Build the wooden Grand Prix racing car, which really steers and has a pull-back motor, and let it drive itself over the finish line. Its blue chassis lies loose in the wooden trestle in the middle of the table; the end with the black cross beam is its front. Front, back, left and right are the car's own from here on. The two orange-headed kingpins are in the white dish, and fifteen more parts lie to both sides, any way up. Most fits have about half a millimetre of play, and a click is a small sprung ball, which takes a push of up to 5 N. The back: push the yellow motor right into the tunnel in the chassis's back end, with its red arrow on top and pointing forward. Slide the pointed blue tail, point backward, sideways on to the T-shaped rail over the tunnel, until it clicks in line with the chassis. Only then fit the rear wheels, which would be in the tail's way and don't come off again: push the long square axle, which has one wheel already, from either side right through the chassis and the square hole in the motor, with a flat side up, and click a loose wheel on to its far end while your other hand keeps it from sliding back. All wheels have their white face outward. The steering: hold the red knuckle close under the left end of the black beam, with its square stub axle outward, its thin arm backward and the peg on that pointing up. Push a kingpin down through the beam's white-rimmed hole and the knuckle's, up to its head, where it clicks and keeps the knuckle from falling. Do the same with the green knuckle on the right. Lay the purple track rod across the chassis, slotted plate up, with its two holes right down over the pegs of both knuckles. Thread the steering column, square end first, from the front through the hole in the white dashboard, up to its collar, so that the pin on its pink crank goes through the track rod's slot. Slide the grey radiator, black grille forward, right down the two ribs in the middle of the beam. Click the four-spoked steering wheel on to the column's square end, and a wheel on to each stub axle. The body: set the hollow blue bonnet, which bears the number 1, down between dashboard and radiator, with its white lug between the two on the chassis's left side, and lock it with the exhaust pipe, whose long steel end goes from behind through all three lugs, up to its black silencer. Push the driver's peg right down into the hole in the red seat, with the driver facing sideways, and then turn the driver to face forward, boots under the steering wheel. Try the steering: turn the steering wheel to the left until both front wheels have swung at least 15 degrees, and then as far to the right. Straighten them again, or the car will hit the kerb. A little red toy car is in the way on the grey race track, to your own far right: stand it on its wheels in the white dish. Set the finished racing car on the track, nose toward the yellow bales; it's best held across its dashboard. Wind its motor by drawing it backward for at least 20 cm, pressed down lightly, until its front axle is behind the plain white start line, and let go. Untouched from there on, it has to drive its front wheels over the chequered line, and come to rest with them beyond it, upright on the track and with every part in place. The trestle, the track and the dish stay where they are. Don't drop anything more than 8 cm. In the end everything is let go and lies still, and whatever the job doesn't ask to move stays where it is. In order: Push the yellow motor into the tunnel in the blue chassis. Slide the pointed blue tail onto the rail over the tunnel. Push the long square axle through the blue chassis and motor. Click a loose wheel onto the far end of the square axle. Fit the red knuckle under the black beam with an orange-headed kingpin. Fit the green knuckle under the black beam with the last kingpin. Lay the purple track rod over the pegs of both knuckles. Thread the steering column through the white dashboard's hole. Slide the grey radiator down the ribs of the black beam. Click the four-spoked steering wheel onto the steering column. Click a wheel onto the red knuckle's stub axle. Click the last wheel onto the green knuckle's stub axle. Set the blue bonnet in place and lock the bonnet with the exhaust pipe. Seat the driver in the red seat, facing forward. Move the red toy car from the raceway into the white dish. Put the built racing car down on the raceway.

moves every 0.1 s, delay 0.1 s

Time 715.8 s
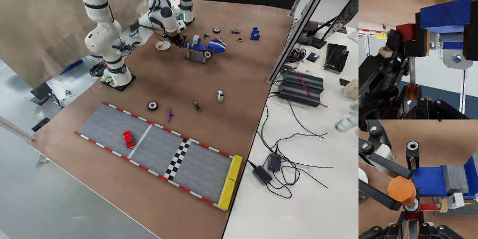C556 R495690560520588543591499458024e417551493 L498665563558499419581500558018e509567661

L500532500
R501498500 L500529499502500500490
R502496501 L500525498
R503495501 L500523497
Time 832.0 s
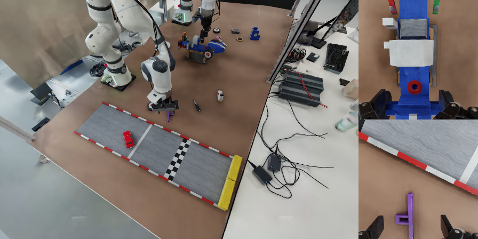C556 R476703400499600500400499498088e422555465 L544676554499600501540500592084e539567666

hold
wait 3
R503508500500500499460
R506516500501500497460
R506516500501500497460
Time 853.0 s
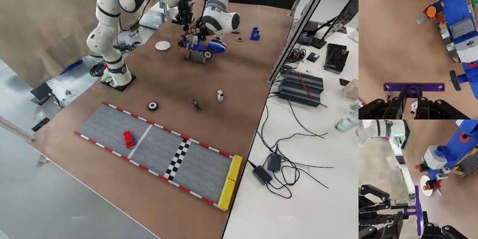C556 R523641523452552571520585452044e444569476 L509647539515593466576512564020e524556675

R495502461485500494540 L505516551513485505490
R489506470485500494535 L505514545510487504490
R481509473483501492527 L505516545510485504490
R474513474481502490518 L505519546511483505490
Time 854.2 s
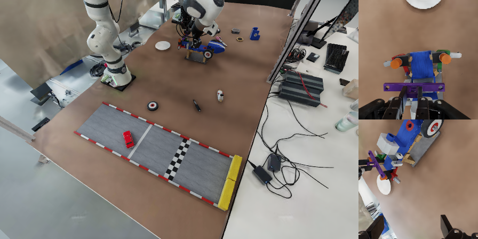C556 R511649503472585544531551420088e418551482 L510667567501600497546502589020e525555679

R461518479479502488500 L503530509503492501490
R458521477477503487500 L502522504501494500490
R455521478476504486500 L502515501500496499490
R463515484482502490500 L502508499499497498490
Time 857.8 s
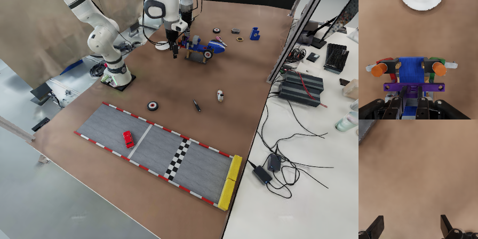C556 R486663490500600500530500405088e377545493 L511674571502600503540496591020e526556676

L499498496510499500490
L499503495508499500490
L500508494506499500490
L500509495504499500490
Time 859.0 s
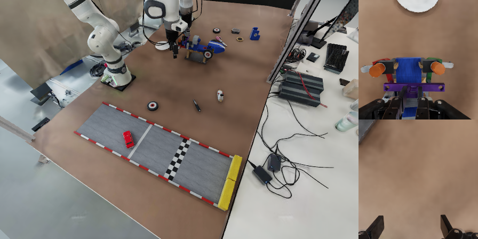C556 R486663490500600500530500405088e378545493 L511675570502599512540488591020e528560671

hold
hold
hold
L500498502
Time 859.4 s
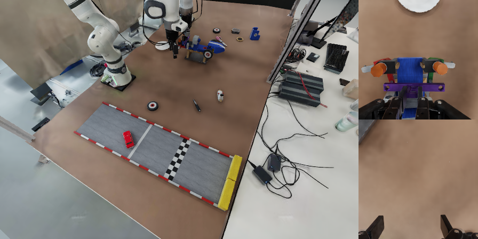C556 R486663490500600500530500405088e378545493 L511676570502599512539488591020e528560670

L500499502
L500499502
L500499502
L500499502
L500499502
L501499502
L501499502
L501499502
L501499502
L501499502
L501499502
L501500502
L501500502
L501501502
hold
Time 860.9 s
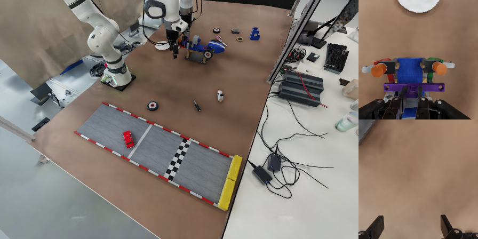C556 R486663490500600500530500405088e378545492 L511675570502599512540488591020e528560671

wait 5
L500500500
hold
hold
hold
hold
L499501499500499500490
L498501498501499499490
L498501498
L498501498
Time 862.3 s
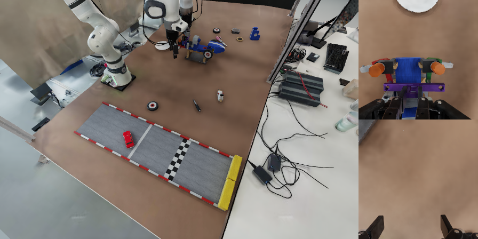C556 R486663490500600500530500405088e378545492 L511675571502599512539488591020e528560671

L499501498
L499501498
L499501498
L500501498
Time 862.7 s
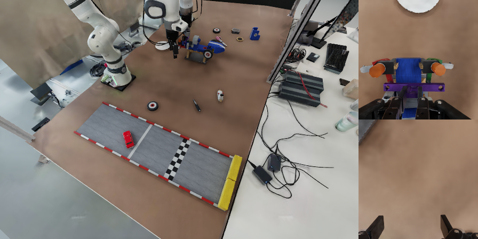C556 R486663490500600500530500405088e378545492 L511675571503599512539488591020e528560671

L501501498
L501501497
L501501497
L501501497
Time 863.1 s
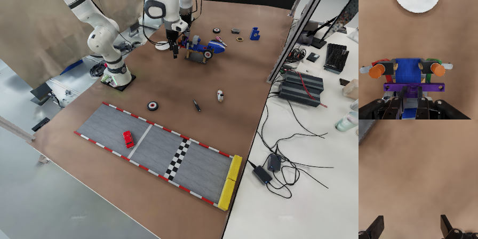C556 R486663490500600500530500405088e378545492 L511675571504599513538487591020e528560670

L500501498
hold
hold
hold
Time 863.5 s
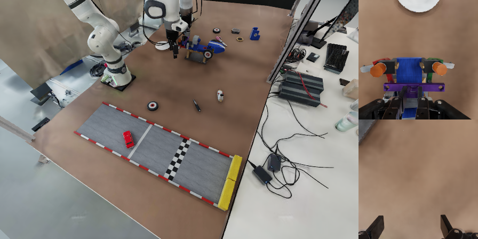C556 R486663490500600500530500405088e378545492 L511676570503599513538486591020e528561670

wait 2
L501502501
L501505501
L501508501
L500510501
L499509500
L499506500
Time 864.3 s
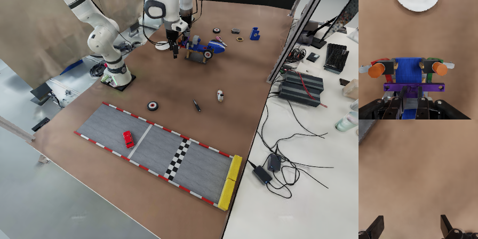C556 R486663490500600500530500405088e378545492 L511678570503599514539485591020e528561669

L499504499
L499502498
L499502498
L499502498
L499502498
L500502498
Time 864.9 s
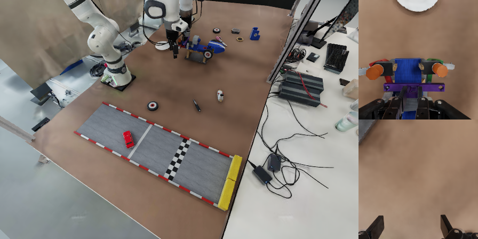C556 R486663490500600500530500405088e378545492 L511678571503599515539485591020e528562669

L500502499
hold
hold
hold
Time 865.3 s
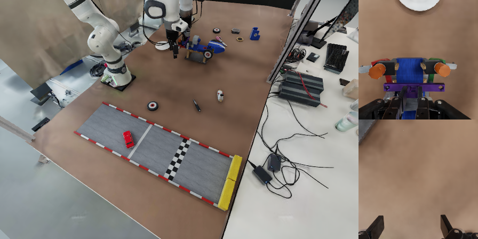C556 R486663490500600500530500405088e378545492 L511678570503599513539486591020e528562669

hold
hold
hold
hold
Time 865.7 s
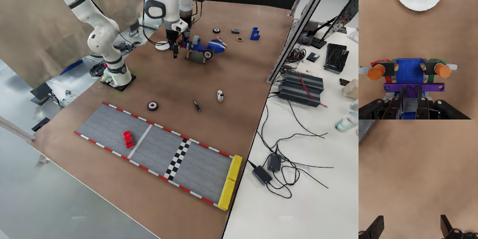C556 R486663490500600500530500405088e378545492 L511679570503599513539487591020e528562669

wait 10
L499500498
L498500495
L497500493
L496500490
L495500488
L494500486
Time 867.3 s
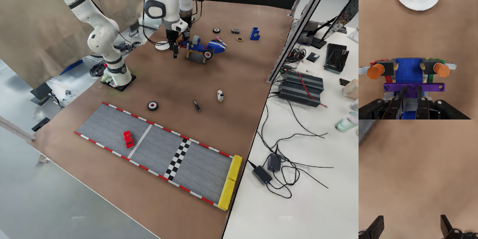C556 R486663490500600500530500405088e378545492 L511678570504599513539487591020e528561669

L494501487
L494502488
L495504490
L495504491
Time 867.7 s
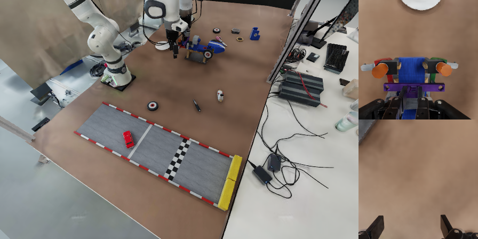C556 R486663490500600500530500405088e378545492 L511677569504599512538487591020e528561669

L495504491
L495504491
L496504492
L498503495
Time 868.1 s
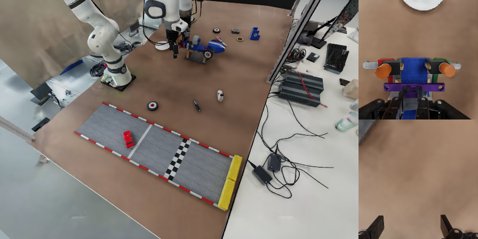C556 R486663490500600500530500405088e378545492 L509678567503599512539488591020e528563667

L500501498
hold
L501498501
L501497502
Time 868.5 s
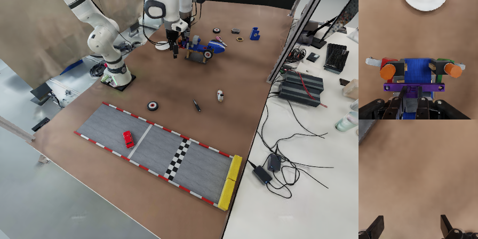C556 R486663490500600500530500405088e378545492 L509679566503599513538486591020e528564666

L501498502
L501498502
L501498502
L501498502
L501498502
L501498502
L501498502
L501499502
L501499502
L501500502
L501500502
L501500502
L501500502
hold
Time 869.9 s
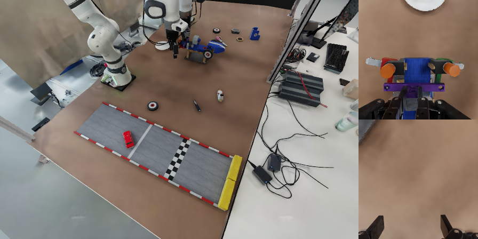C556 R486663490500600500530500405088e378545492 L509678566503599513538486591020e528564666

hold
hold
hold
hold
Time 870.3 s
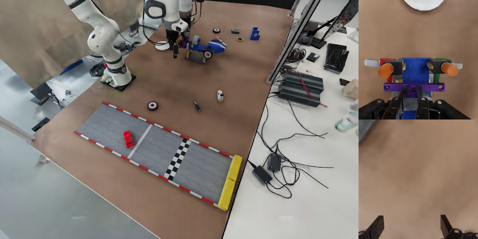C556 R486663490500600500530500405088e378545492 L510678567504599514538486591020e528563667

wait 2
L499500499498500501490
L499499500496500502490
L499498500495500503490
L500496501494500503490
L500495502494500504490
L500494501494500504490
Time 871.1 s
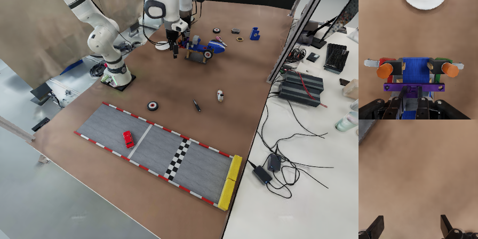C556 R486663490500600500530500405088e378545492 L510679567503600509538490592020e528562669

L500493501494501504490
L500493501493501504490
L499495500495501504490
L498498501497500503490
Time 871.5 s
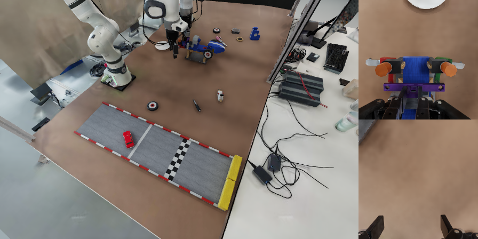C556 R486663490500600500530500405088e378545492 L511678568501600504539496592020e528560671

L497499500498500503490
L496500499498500503490
L495500498499500503490
L495499499
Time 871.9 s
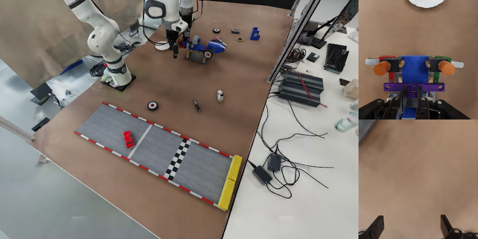C556 R486663490500600500530500405088e378545492 L511678568501600503539497592020e528559673

L495499499
L495499499
L495499499
L496499499
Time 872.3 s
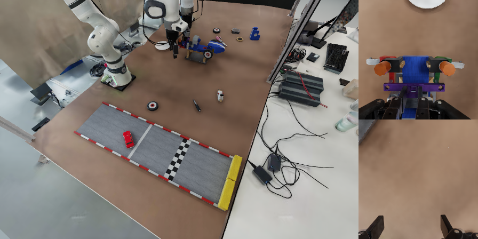C556 R486663490500600500530500405088e378545492 L511678568500600503539498592020e528559673

L497500499
L498500499
hold
hold
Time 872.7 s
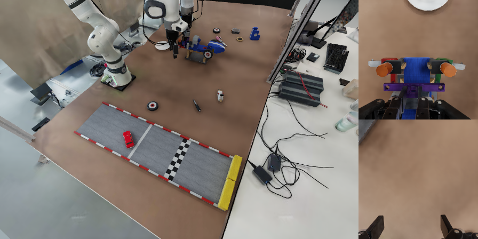C556 R486663490500600500530500405088e378545492 L510678568499600503539498592020e528559673

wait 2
L500502500
L501504501
L501507501
L501510501
L501509501
L501510500
L501511499
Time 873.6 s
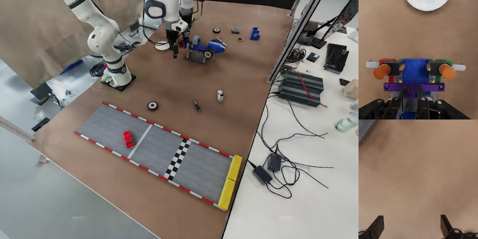C556 R486663490500600500530500405088e378545492 L510679569498600502539499592020e528559673

L500511499
L500513499
L500515500
L500515500
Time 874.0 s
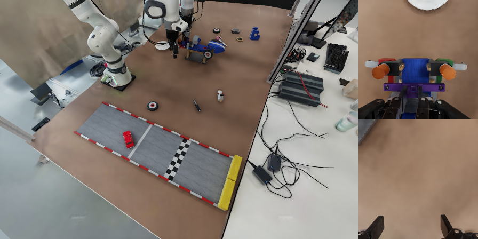C556 R486663490500600500530500405088e378545492 L510680568498600502539499592020e529559673

L499513500
L498512500
L499510499
L499509499
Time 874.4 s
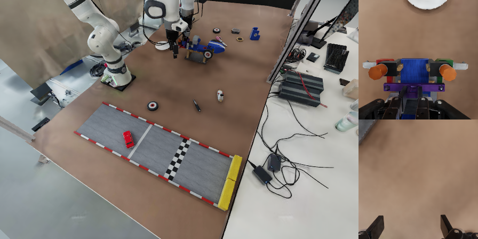C556 R486663490500600500530500405088e378545492 L511681569497600502539499592020e529559672

L499508499
L498507498
L499505498
L499503499
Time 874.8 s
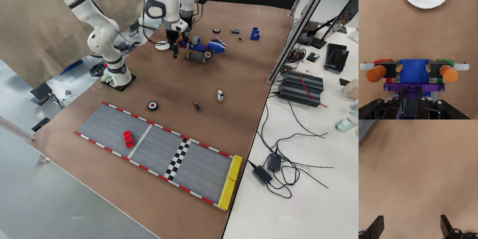C556 R486663490500600500530500405088e378545492 L510683569498600502540499592020e529560672

L499503499
L499503499
L500503499
L500503500
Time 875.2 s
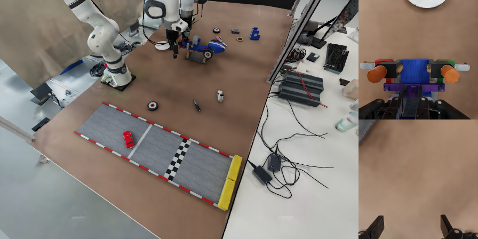C556 R486663490500600500530500405088e378545492 L510683569499600502540499592020e529560672

R505492510501505500500 L500503500501499500514
R510485519503511500500 L500503500501499500511
R515478528504518500500 L500503500501499500511
R518475532504522500500 L501501499501499500505
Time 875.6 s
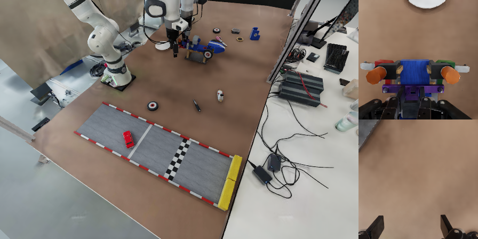C556 R488660493500600503523503403088e378545493 L509684569498600503540498592031e529560671

R518476532504524501500 L504482497
R517478530504524501500 L505465495
R514484523503520501500 L504459497
R514485522503519501500 L511453506501495500540
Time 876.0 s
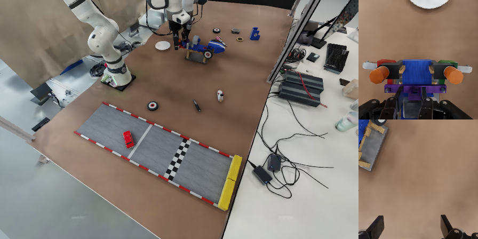C556 R492652502502600507501507400088e378545493 L510681567499600502539499592031e529559672

R515486523504520502500 L516451515502491501540
R514488521504518502500 L519456518503490501540
R516485524504521502500 L524466523503485501540
R518484527504523502500 L526476526504480502534
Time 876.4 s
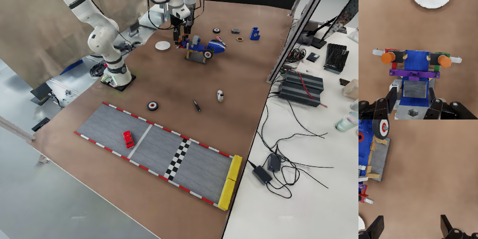C556 R495647508503599511484511402088e378545494 L516670568499600502530499595062e527556676

R520482530505526502500 L528486530504476502525
R522480532505527502500 L531491532504474502516
R522480531505527502500 L532494534504473502507
R523480531505528502500 L531495534503472502500
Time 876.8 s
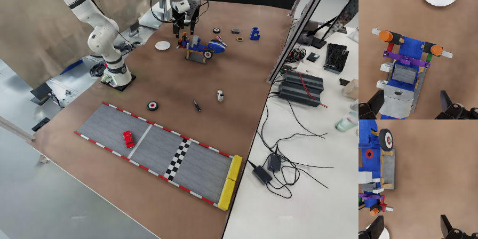C556 R499640518506599515461516409088e378545495 L525668573497600503506497600087e527554681

R523481530506528502500 L530496533503472502500
R522481529506527503500 L529496532503472502500
R521483527505523503500 L529497531502472502500
R521484526504520503500 L529498530502472502500
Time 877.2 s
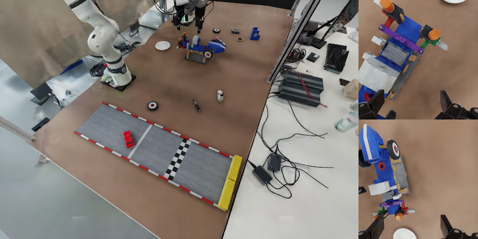C556 R503633527510598518440521423088e379545496 L535669579495600506479493597087e528552684

R517491518503514502500 L528499529501472502500
R513497510502509502500 L528500528501472501500
R509502503501505502500 L527501527501472501500
R508504500501504502500 L527502526500472501500
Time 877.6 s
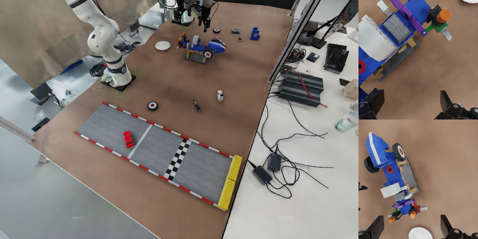C556 R506629532512597519433522429088e381545496 L545671586493599507453491588087e528551687

R507505500501503502500 L527503525500472502500
R506505501501503502500 L527504525500472502500
R505504501 L527504525500471502500
R504503501 L527504524500471502500
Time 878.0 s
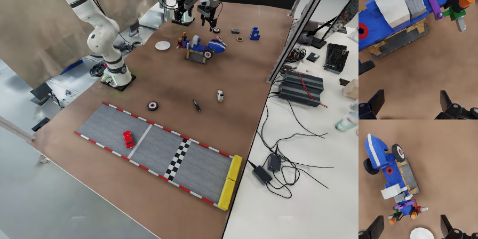C556 R507630531511597520431522431088e382545496 L554674592490599506431489572087e530551689

R502501501 L526504524499471502500
L526505524499472502500
L525505524499472501500
L525505523500472501500
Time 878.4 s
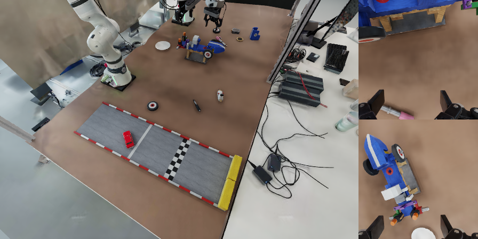C556 R508631532510597520430521432088e384545496 L564678598488599505414487550087e532551690

L525506523500472501500
L525506522500471502500
L525508521499471502500
L525509520499471502500
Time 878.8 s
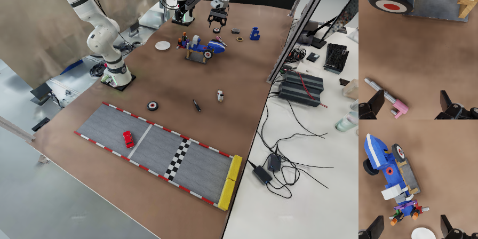C556 R508631532510597520430521432088e384545496 L573681604487599504404487524087e534551691

L524511519499472502500
L524513518500472502500
L524515517500471502500
L524517516499471502500
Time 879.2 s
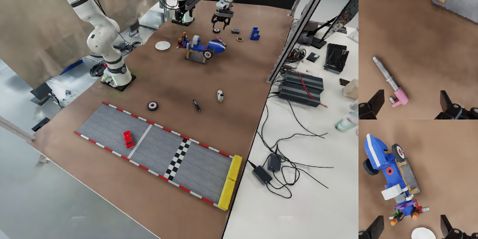C556 R508631532510597520430521431088e384545496 L581684611487599502401487497087e536551692

L524518515499471503500
L523520515499471503500
L521522513499475502500
L517522511499479502500
